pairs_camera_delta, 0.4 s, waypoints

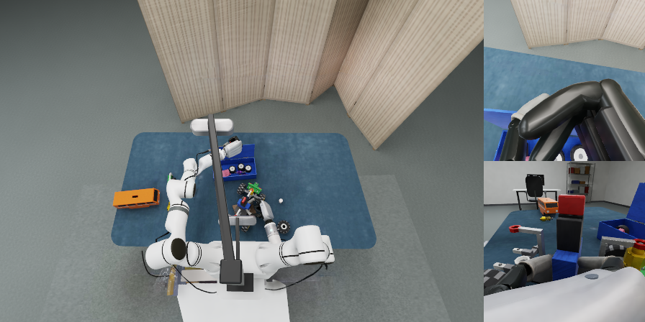R 33 247 1237, -95 -16 27, 27 -85 45, 31, tips -1 93 126, -16 121 152, -14 79 81, -30 80 71, -46 83 61. L -57 -104 1313, -12 -32 94, 98 -17 7, 37, tips 1 88 128, 20 122 148, 18 80 81, 34 81 71, 54 79 71. Camera 1288, -1 -48 -88

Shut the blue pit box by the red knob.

R: position x=+0 y=+2 z=+1 rotation rx=-0.4 ry=+0.1 rz=-0.2 grip=-31 little little_x=+0 little_y=+0 little_z=+0 | L: position x=+0 y=+1 z=+1 rotation rx=-0.2 ry=-0.1 rz=+0.0 grip=-14 thumb thumb_x=-1 thumb_y=+2 thumb_z=-3 index index_x=+0 index_y=-5 index_z=-1 ring ring_x=+0 ring_y=+0 ring_z=+0 little little_x=+0 little_y=+0 little_z=+0
